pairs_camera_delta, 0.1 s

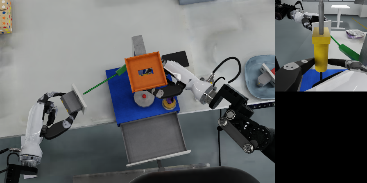R 22 -19 1055, -97 25 7, -22 -93 28, 21, tips -15 123 191, -16 172 200, -26 128 150, -48 134 144, -69 139 137. L -181 34 1052, 85 -51 10, -52 -83 19, 51, tips 57 120 194, 59 193 202, 60 136 146, 80 139 136, 101 145 128. Camera 1181, 0 -29 -96

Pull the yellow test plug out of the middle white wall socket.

R: position x=+0 y=+0 z=+0 rotation rx=+0.1 ry=+0.0 rz=+0.0 grip=-16 thumb thumb_x=+0 thumb_y=+0 thumb_z=+0 index index_x=+0 index_y=+0 index_z=+0 | L: position x=+2 y=+2 z=+8 rotation rx=-0.8 ry=+1.7 rz=-3.1 grip=-17 thumb thumb_x=+0 thumb_y=+0 thumb_z=+0 index index_x=+0 index_y=-1 index_z=+0
